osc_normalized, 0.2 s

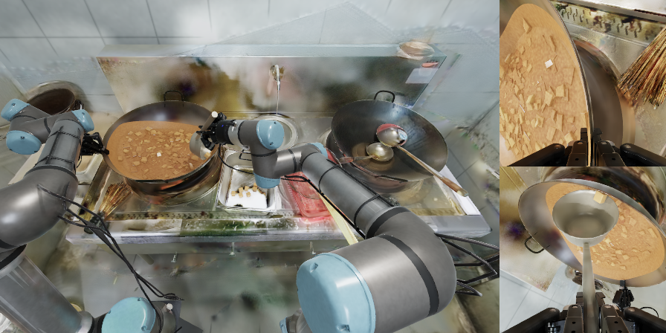R 533 143 423, 53 74 -42, -84 36 -41, 16. L 602 591 245, 21 -44 -88, -35 80 -48, 8. Camera -75 -14 965, 63 -1 -77, -2 -100 0

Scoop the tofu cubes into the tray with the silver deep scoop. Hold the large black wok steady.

[0.072, -0.013, -0.001, -0.005, 0.096, 0.013, 1.00, 0.000, 0.000, 0.000, 0.000, 0.000, 0.000, 0.99]
